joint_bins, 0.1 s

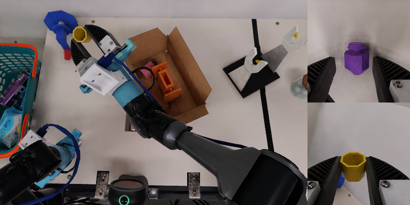R joints 52 109 -66 19 -47 -40, 392 140 261, 77 63 11, 53 -73 43, 33. L joints -40 67 -27 12 58 -104, 127 236 25, 8 16 -98, 85 -53 -2, 53. Camera 110 -32 700, 27 1 -96, 1 -100 -1

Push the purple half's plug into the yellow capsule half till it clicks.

128 128 128 128 128 128 0 128 128 127 128 128 128 142
